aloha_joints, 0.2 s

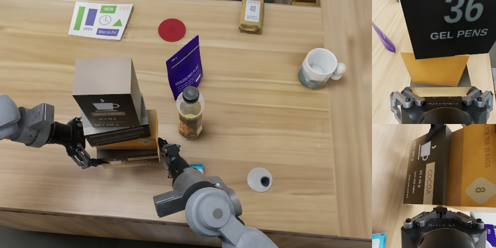R joints -66 75 -21 117 -80 -27 -49, 406 101 124, 69 45 -57, 56 16 81, 0. L joints 132 18 -55 -102 -52 -3 37, 387 231 116, 12 -64 -76, -98 -18 -1, 98. Camera 97 7 1017, 37 3 -93, 8 -100 0
[2.304, 0.308, -0.960, -1.775, -0.913, -0.052, 0.644, 0.96, -1.158, 1.309, -0.365, 2.049, -1.389, -0.464, -0.858, 0.00]

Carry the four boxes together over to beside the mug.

[2.283, 0.300, -0.973, -1.851, -0.920, -0.028, 0.615, 0.78, -1.196, 1.287, -0.352, 2.108, -1.364, -0.422, -0.849, 0.00]
